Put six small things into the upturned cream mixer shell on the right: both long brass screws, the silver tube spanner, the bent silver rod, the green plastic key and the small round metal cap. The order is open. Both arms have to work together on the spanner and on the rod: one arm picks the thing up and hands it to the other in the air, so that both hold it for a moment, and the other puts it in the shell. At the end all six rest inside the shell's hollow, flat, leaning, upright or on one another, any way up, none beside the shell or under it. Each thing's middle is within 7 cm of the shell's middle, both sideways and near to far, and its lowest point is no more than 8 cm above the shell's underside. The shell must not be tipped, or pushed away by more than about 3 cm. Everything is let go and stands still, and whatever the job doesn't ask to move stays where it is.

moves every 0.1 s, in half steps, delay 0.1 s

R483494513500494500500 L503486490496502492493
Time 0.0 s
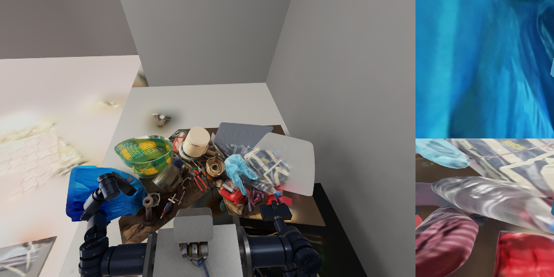C551 R594764345498537593600498502092e599742205 L372754354497597525580517442092e337729307

R467490526498488502500 L505474476493504486492
R442482543500480502500 L506452462489504475479e455454482
R421474558500472502500e622556617 L509436450486506467480e439438471
R410470563502470502500e630550645 L507422442482508461471
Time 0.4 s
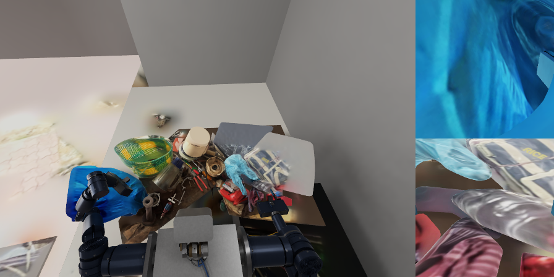C551 R582760354485537592599500516092e611750219 L373744347515597518580499440069e331723304

R406466567506468500500 L509416438482508457476
R405470553504470498495 L509424442484506461476e450450453
R400476539502472498495 L509434450486506467481e447448447
R397484522498474498490e513520631 L502454464489504477488
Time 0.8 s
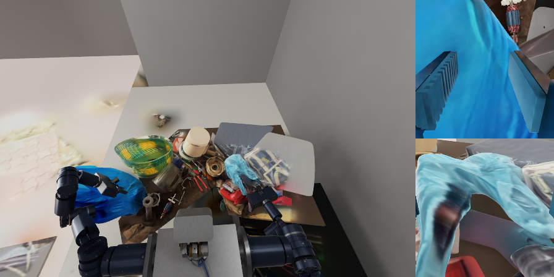C551 R564754364467535588593499536088e626758245 L375729337541591508574472438032e323714298

R391490508494476496491e495516630 L501470476493504486492
R388492494492478494485 L503488484496502494500e479478475
R389498484488482491487 L502500492e479478473
R381502476488480491484 L500502496
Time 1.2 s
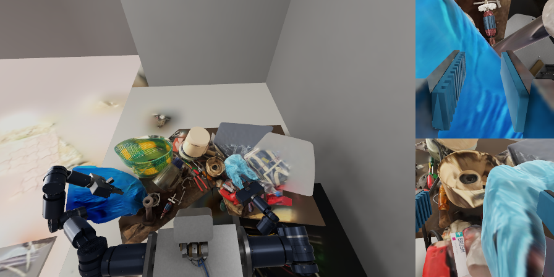C551 R541754365454542579586497551070e622762271 L375723334550587505570463439024e318709292

R379502470488478491486e416508604 L500502496
R380502468488478493483e413498595 L500502496
R382502468488478493486 L500502494e489486483
R390502468488480495485 L500502496e487484481
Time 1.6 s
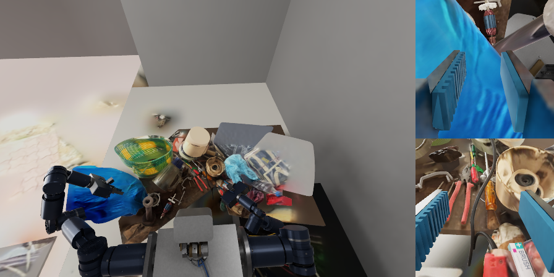C551 R512755357444552565575498566044e602764293 L376723333550587504569463438024e317707291

R399502471490482495488
R427500480494488498492
R453498485496492500494
R476500493e493490518
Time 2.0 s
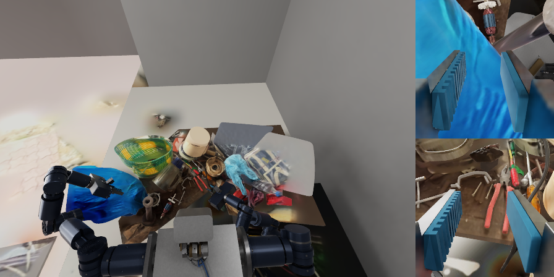C551 R497755353440556556568500573030e589763301 L376723333550587504570463438024e316706289

R494500498e503494512
hold
hold
L498500500e498500498
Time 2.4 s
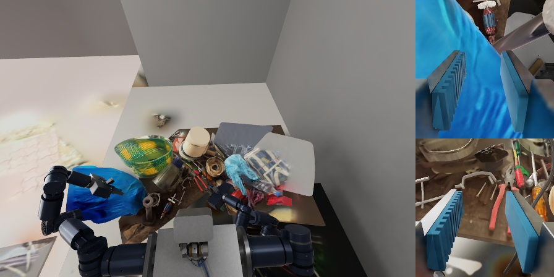C551 R495755352439557555567500574029e589762303 L376723333550587504570463438024e316705289

L492500500498494498500e495496490
L484498499496488498500e489492477
L476498499494482500500e486486469
L468498498492476500500e482480459
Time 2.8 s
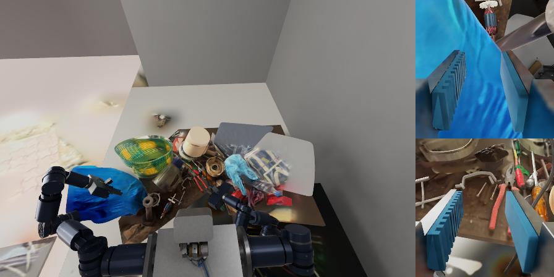C551 R495755352439557555567500574029e589762303 L372723333550586506574461445024e314703284

L462496498492472500500e481474451
L456490498492468500500e481466445
L450486497492464502500e481456439
L448484499492462504500e485444437
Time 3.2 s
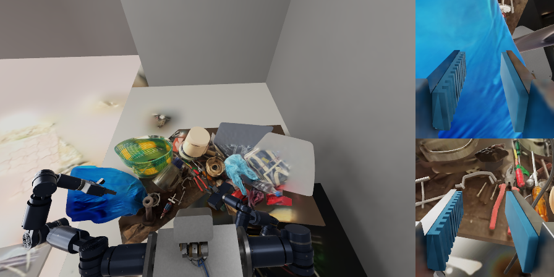C551 R495755352439557555567500574029e589762303 L364721333549587511583458464024e310697275

L446478503492460506500e491434437
L444470505494458508500e497422438
L446462507495458510500e507412440
L453456512497458512500e517404451
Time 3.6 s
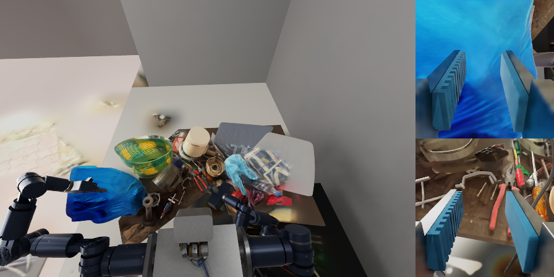C551 R495755352439557555567500574029e589762303 L353715334540589521592460493024e309682262

L461454518497462516500e526396465
L472440529503466516500e537392476
L488440535503468520500e551388491
L504440544503472522500e564386505
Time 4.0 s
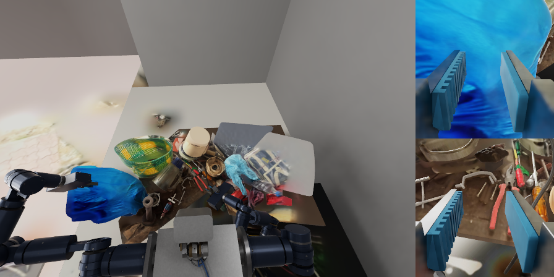C551 R495755352439557555567500574029e589762303 L345702340520593532593472523024e318657255

L523446553505478522500e575390520
L543454560505484522500e584396533
L564464568505490522500e596406547
L586482571503496520500e603418560
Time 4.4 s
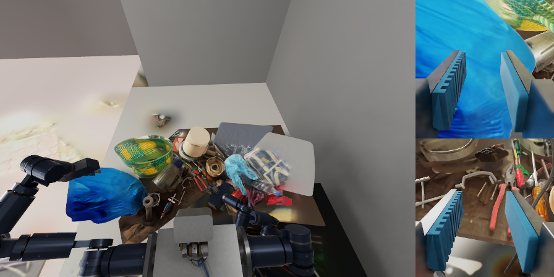C551 R495755352439557555567500574029e589762303 L352692351503593536593484534024e332638259

L606502572501500518500e608434570
L622518569501504516500e612448574
L637538559499508514500e616464576
L648558548497512512500e616480578
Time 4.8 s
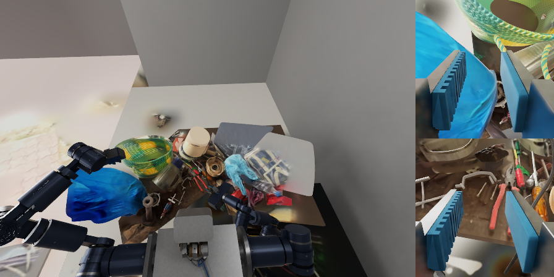C551 R495755352439557555567500574029e589762303 L377693366492592538594495533024e355624274

L654578534493516510500e614494576
L655592516492516506500e612506572
L652600500490516503500e607516564
L645606484488516501500e601526559
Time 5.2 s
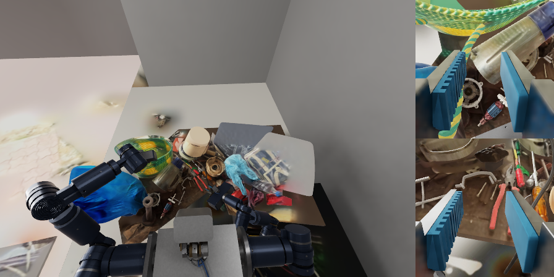C551 R495755352439557555567500574029e589762303 L410710372491593535597501523024e379623289

L636608469488516499500e591530551
L624602461486514497500e582534542
L609596452486512499500e574536536
L591586447488510499500e563534527
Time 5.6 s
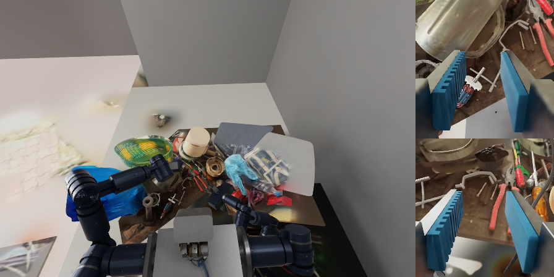C551 R495755352439557555567500574029e589762303 L442735364496597526599501511024e399630300

L577572450488510497500e553530519
L560556457490508497500e541524514
L540540466494504498500e528518509
L521524481e516510505
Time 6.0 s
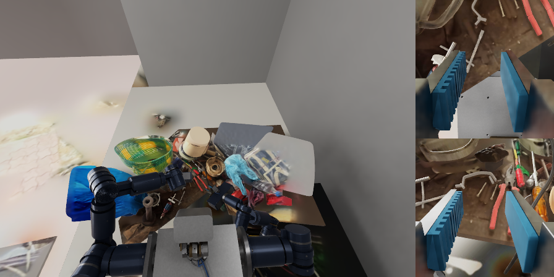C551 R495755352439557555567500574029e589762303 L454746356499598520600500506024e408635304

L508508492e508504502
hold
hold
hold
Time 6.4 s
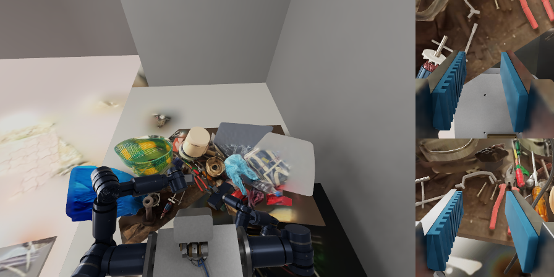C551 R495755352439557555567500574029e589762303 L456748354500598519600499506023e410637305

hold
L496522502496508502500
L490542501494514502500
L484572501490520501500
L480596501486528503500
L476612499484530503500
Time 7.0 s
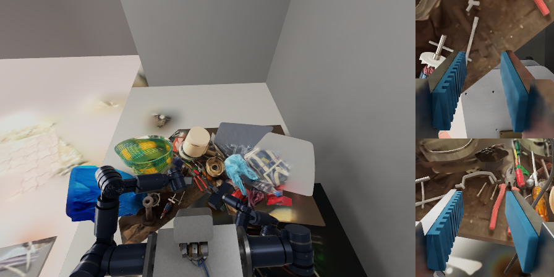C551 R495755352439557555567500574029e589762303 L454760354500599512600501492023e409643311

L474616501484532501500
L478614499486528501500
L482610499490522501500
L490602497492512500500
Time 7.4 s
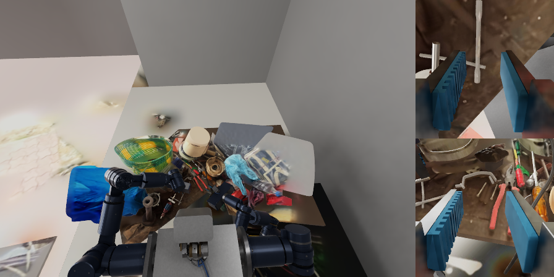C551 R495755352439557555567500574029e589762303 L449787355500600502595500468023e407662324

L496592496496504500500
L498566496
L500544496
L500522498
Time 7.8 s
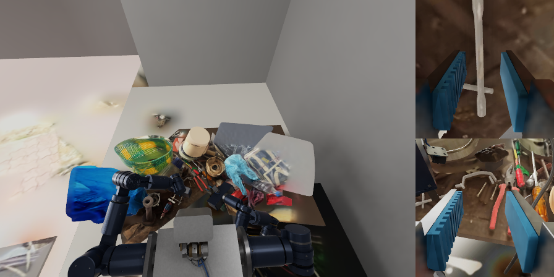C551 R495755352439557555567500574029e589762303 L448801354500600500594500466023e409672328

L500506498
hold
hold
L498502502
L498504502
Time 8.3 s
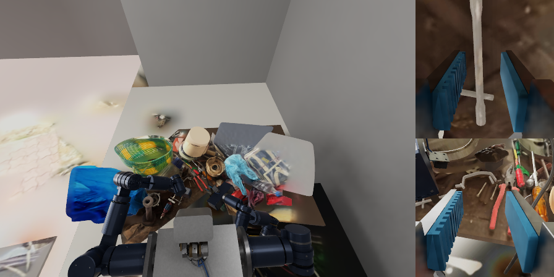C551 R495755352439557555567500574029e589762303 L448803354500600500594500466023e410674328

L498504502
L498504502
L498504502
hold
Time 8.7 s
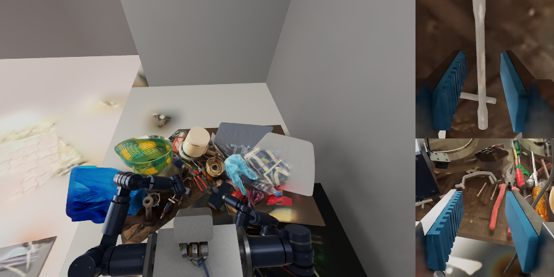C551 R495755352439557555567500574029e589762303 L448804355500600500594500466023e410675328

L500502502
L500504502
L500506500
L500506498
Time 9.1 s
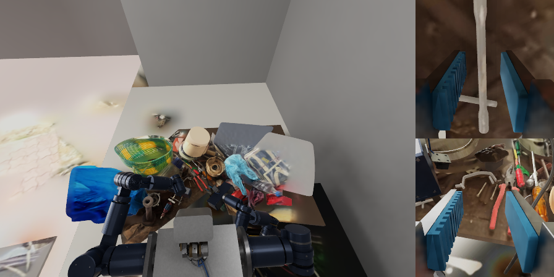C551 R495755352439557555567500574029e589762303 L448805355500600500594500467023e410675328

hold
L500502500
L500504500
L500504500
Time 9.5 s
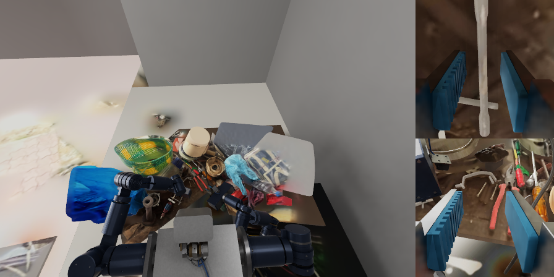C551 R495755352439557555567500574029e589762303 L447805355500600500594500467023e410676329

L500504500
L500504500
L500504500
L500504500
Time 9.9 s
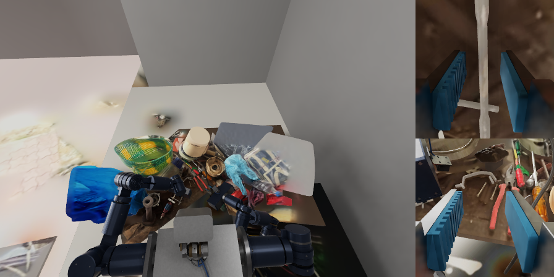C551 R495755352439557555567500574029e589762303 L447806355500600500594500467023e410676329

L500504500
L500504500
L500504500
L500504500
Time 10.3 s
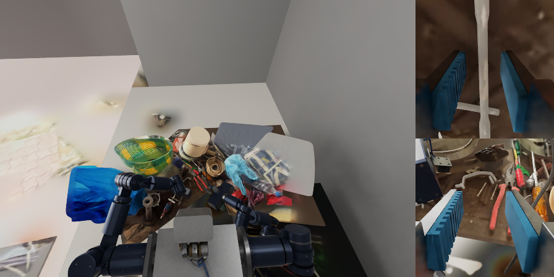C551 R495755352439557555567500574029e589762303 L447807355500600500594500467023e410677329

L500504500
L500504500
L500506500
L500506500
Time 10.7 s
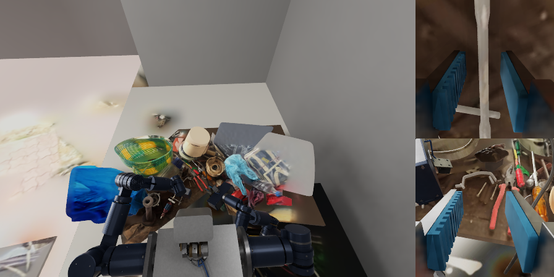C551 R495755352439557555567500574029e589762303 L447808355500600500594500467023e410678329

L500500500
hold
L500490498
L498482494
L498478496
L500486500500500500478
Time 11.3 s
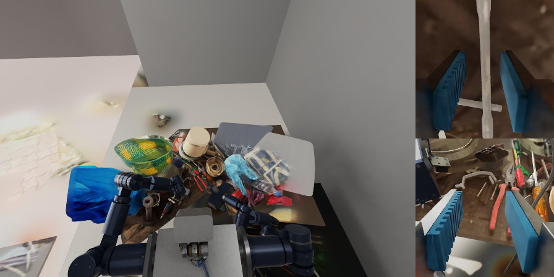C551 R495755352439557555567500574029e589762303 L447805355500600500594500465023e410676328

L500496500502498500478
L500500500502500500495
hold
hold
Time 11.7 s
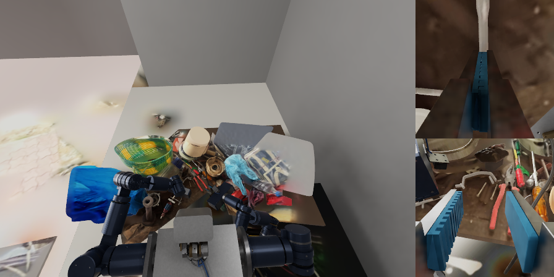C551 R495755352439557555567500574029e589762303 L447804354500600501594500467000e410674328

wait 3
L500500500498500498521
L500500500498500498521
L500502500500498500509
hold
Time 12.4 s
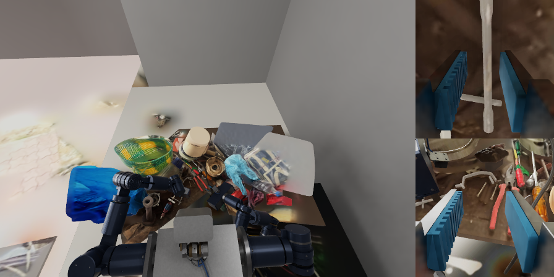C551 R495755352439557555567500574029e589762303 L447804355500600501594500466022e409674328

L500504500
L500504500
L500504500
L500506500
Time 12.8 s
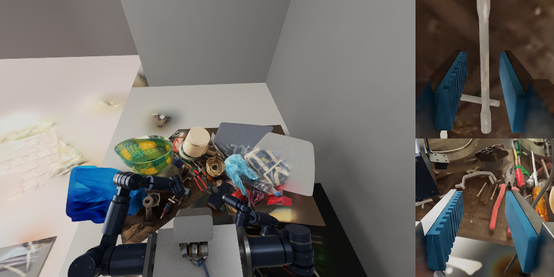C551 R495755352439557555567500574029e589762303 L447805355500600501594500467022e410675328

L500506498
L500506500
L500506500
L500504500
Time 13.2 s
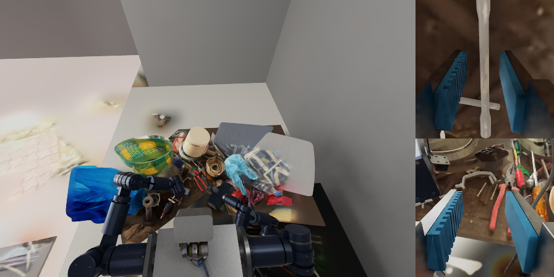C551 R495755352439557555567500574029e589762303 L447806354501600501594500467022e410676329

L500504500
L500504500
L500504500
hold
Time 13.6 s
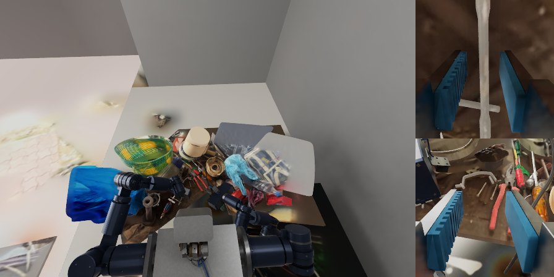C551 R495755352439557555567500574029e589762303 L447807354501600500594500467022e410676329

L500502500
L500504500
hold
hold
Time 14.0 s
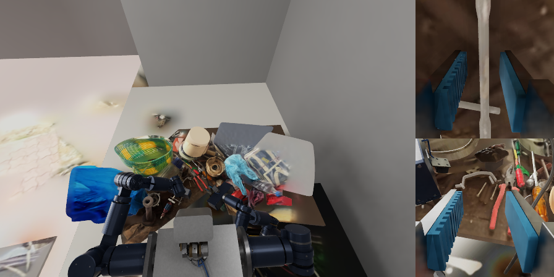C551 R495755352439557555567500574029e589762303 L447807354501600500594499467022e410677329

hold
hold
L500500500500500500479
L500500500500500500479
L502500500500500500494
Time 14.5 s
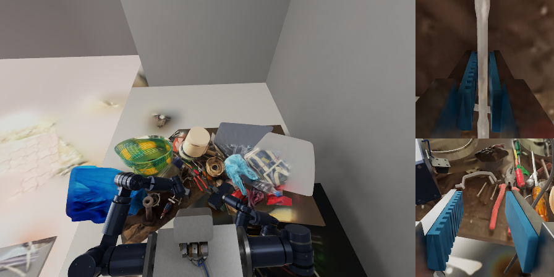C551 R495755352439557555567500574029e589762303 L447807354501600500594499467008e410676329

L500500500500500500494
L500500500500500500494
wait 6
L500478500
L500458500
L500432502
L500414502
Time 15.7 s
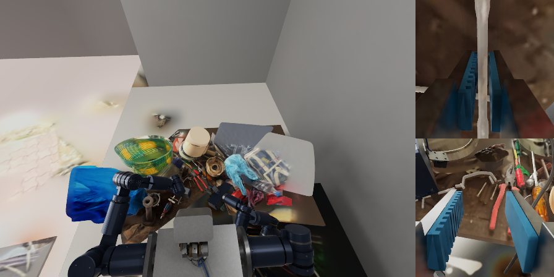C551 R495755352439557555567500574029e589762303 L447801354500600501594500467008e409672328

L509416513500480500494
Re507494510 L519424521500462500494
Re507494510 L531438528500444500494
L538450534500430500494
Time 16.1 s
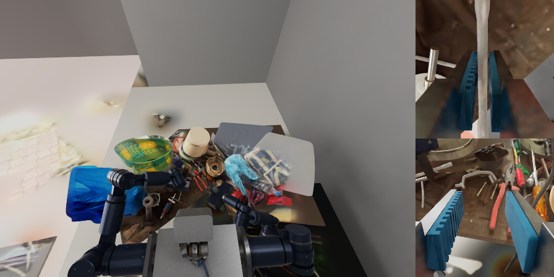C551 R495756352439557555568501574029e589761304 L450784358500600500599500488008e408663325

R480506505 L542454538500422500494
R463512512 L546456543500416500494
R443516519 L542460538500422500494
R431522524 L538464532500430502494e526536501
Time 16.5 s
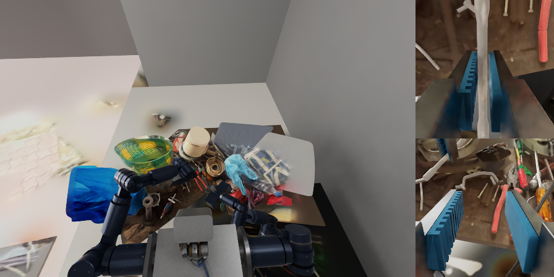C551 R490758354440558555567500574029e586761305 L459774367501600501588499547008e417664322

R445516519 L527476519500452502494e510536509
R461510512 L517486515500472500494
R482504505 L508494508500486500494
R496500502
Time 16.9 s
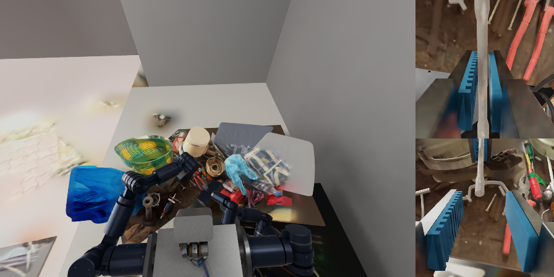C551 R479762358440558555567500574029e580760306 L464769371500600501567499574008e421669322

hold
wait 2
R489506509
R477512521502498500500
R473516523
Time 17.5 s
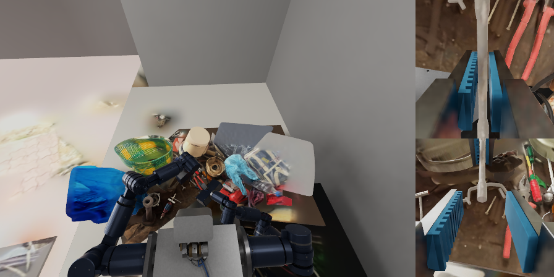C551 R477762360439557555567500574029e579759307 L464769371500600501567499574008e421669322

R473520525
R477518519
R483514515
R491508510500500500471
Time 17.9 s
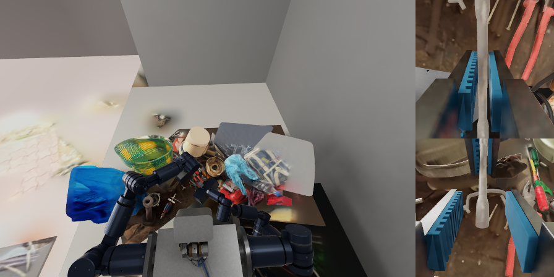C551 R472766364439557555567499574029e577758308 L464769371500600501567499574008e421669322

R498502502500500500471
R500500500500500500490
R500500500500500500493
R500500500500500500493
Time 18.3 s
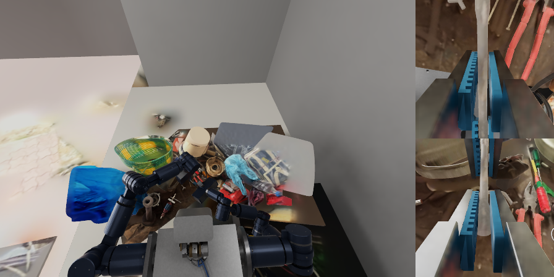C551 R471767365439557555567500574008e577758308 L464769371500600501567499574008e421669322

R500500500500500500493
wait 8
L502500500500500500514
L500500500500500500511
hold
hold
hold
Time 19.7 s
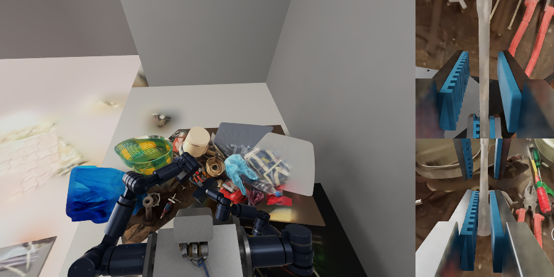C551 R471767365439557555567500574008e577758309 L464769371500600501567499574019e421669322

hold
L500480500
L500460500
R515496513494504496493 L496464496500520498500
R531490524490506491493 L491472489498540498500e459484510
R554482541487510487493 L492484494500524498500e469496512
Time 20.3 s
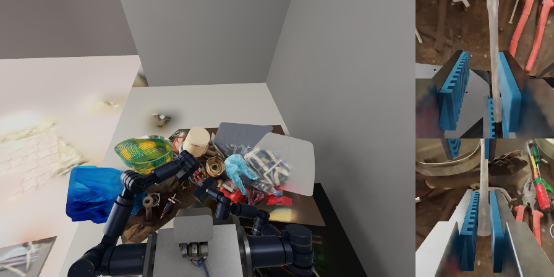C551 R473766366441560554568500574008e576756311 L464763370501600500575499566019e419666322

R571478556481514483493 L498496500
R583476565477518481493
R586474569477520479493
R589484567473520479493 L493510490498534498500
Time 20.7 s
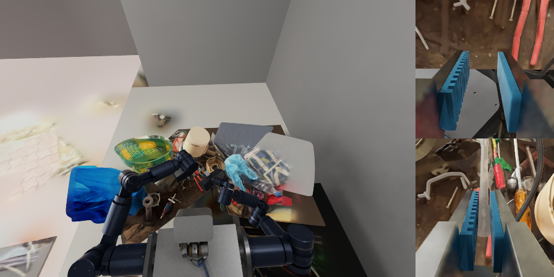C551 R492762381459577549577500563008e575744323 L463762369501600500579499561019e413665323

R590488569469522478493 L483518481498568496500
R583500565469520478493 L481522477500576494500
R577504562473520481493 L479526475500580494500
R554528543481514487493 L477530473500582494500
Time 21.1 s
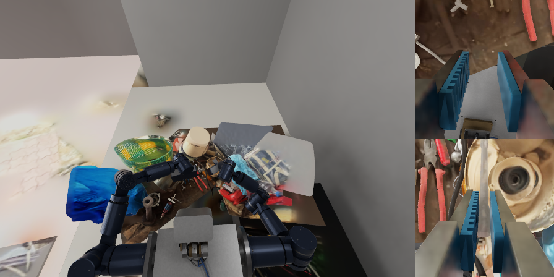C551 R508762394477590537586501552008e573732333 L460766365504600498599497516019e407665325

R532544530488508491493 L479530475502580492500
R513560517494504496493e491516489 L479528475502580492500
R502568506e493534482 L479528477502580492500
R498572504 L479530475504580492500
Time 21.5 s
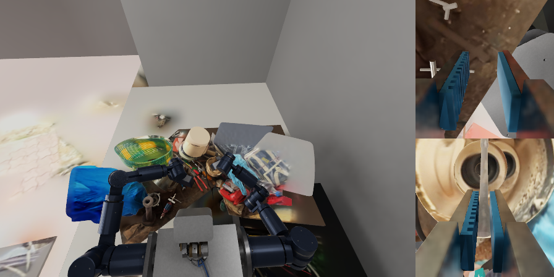C551 R514773399484594531588500547008e572730333 L455773359508600496584491446019e395669329

R498574504 L479528475504580492500
R498556502 L479528475505580490500
R500538502 L479530475507580490500
R500520502498500500514 L479530475509578490500
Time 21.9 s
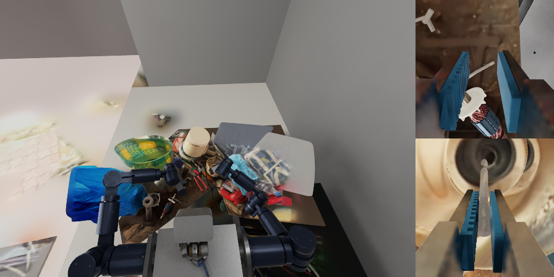C551 R513785400483594531588500547008e572735330 L450779353511599495535491407019e384675331

R500506500498500500511 L481530475509576490500
L481532477507572490500
L483536477507568490500
Re510494507 L485542481506558492500
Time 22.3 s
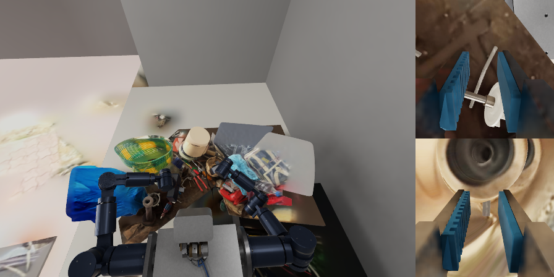C551 R514787400484594530588500547019e572736330 L446786348514599493478497403019e377682332

Re510492507 L487546483504550494500
L493558488502532496500
L496570494502514498500
L498556496
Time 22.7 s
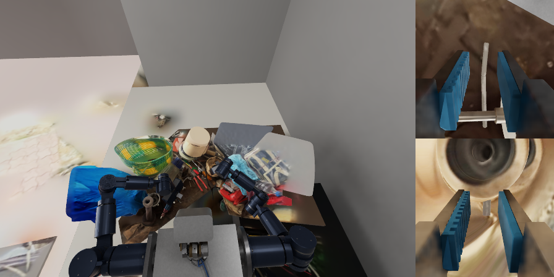C551 R514787400484594529588500547019e573735331 L445796346516598492454500411019e374689332

L500542496
L500520498
L502504498
hold
